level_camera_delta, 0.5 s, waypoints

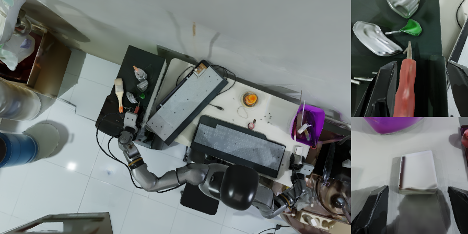R 624 1228 -65, 25 47 85, 96 1 -28, 50. L -183 1065 147, 21 52 83, 97 2 -26, 41. Camera 1243, -1 99 11, 100 1 0

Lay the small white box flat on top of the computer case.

R502505511500499499497 L499500500500500500501
